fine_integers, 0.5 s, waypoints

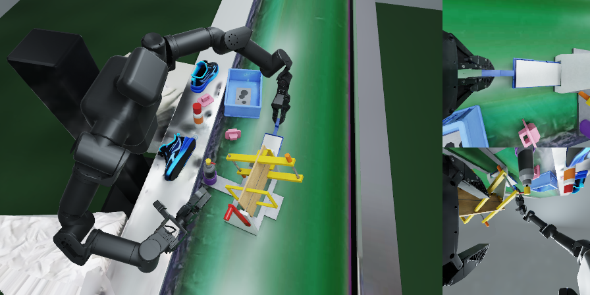R 300 -140 248, 47 85 23, -4 -24 97, 108. L 527 384 54, 7 -28 -96, -99 12 -11, 18. Camera 441 -513 1197, -13 50 -86, 97 24 -1
30027,-14006,24848,5052,16904,21906,10800,52686,38359,5380,19558,-22539,3987,1809

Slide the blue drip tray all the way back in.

30027,-13995,24875,5059,16916,21898,10800,53012,37401,5260,19294,-22730,3870,48
